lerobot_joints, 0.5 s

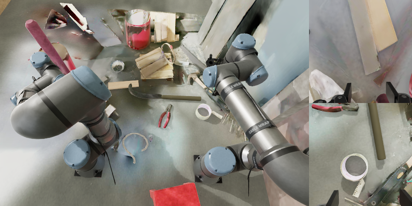R joints -74 -71 -120 -78 94 -64, 365 -321 227, -2 7 -100, 98 -18 -3, 88. L joints -43 -85 -132 -47 90 -83, 366 515 102, 6 8 -99, 76 64 10, 54. Camera -178 -17 1019, 48 0 -87, 4 -100 2
{"right_j1.pos": -74.0, "right_j2.pos": -71.1, "right_j3.pos": -120.4, "right_j4.pos": -78.4, "right_j5.pos": 94.0, "right_j6.pos": -63.6, "right_grip.pos": 100, "left_j1.pos": -42.7, "left_j2.pos": -84.9, "left_j3.pos": -132.4, "left_j4.pos": -47.0, "left_j5.pos": 90.5, "left_j6.pos": -83.0, "left_grip.pos": 62}

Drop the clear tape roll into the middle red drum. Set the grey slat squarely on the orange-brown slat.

{"right_j1.pos": -71.8, "right_j2.pos": -75.5, "right_j3.pos": -141.2, "right_j4.pos": -53.5, "right_j5.pos": 89.9, "right_j6.pos": -91.6, "right_grip.pos": 100, "left_j1.pos": -42.4, "left_j2.pos": -94.7, "left_j3.pos": -132.8, "left_j4.pos": -37.7, "left_j5.pos": 90.4, "left_j6.pos": -95.0, "left_grip.pos": 62}
